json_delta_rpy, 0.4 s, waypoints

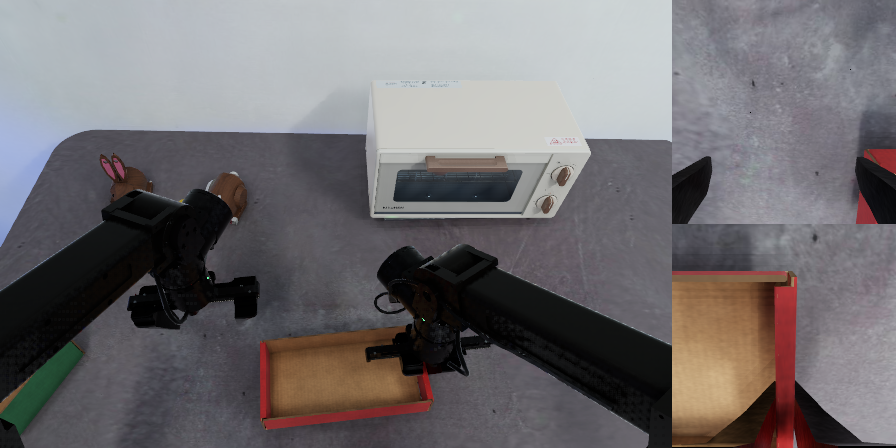R 256 -138 65, -3 -1 -100, 10 -100 1, 8. L 316 177 106, 2 -1 -100, 9 -100 1, 87. Camera 3 -5 739, 62 -1 -79, -1 -100 1

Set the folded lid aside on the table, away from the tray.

{"right": {"position": {"x": -14.6, "y": -60.3, "z": 6.1}, "rotation": {"roll": 0.4, "pitch": -1.1, "yaw": -11.8}, "grip": 0.00}, "left": {"position": {"x": 59.4, "y": 30.1, "z": -3.1}, "rotation": {"roll": -1.5, "pitch": -2.4, "yaw": -8.0}, "grip": 1.00}}
